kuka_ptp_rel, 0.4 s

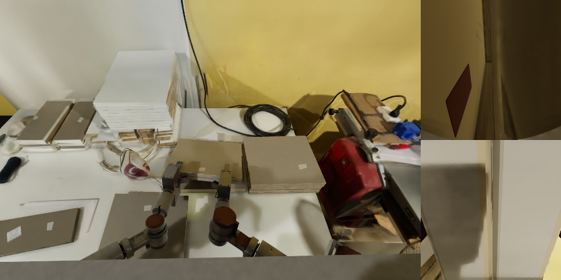R joints 115 -101 -145 -65 -54 65 -8, 507 -64 141, 92 -16 -35, 35 -5 94, 84. L joints -86 -88 143 -80 78 43 0, 551 144 135, 93 -15 -34, -34 5 -94, 38. Torso joints 342. Base. Head 0 50. Camera 58 3 909, 65 0 -76, -2 -100 -1

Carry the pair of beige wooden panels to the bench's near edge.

R: PTP_REL {A1 0.54, A2 -0.10, A3 -0.24, A4 1.29, A5 -0.34, A6 -0.48, A7 1.21}
L: GRIP(0.5)
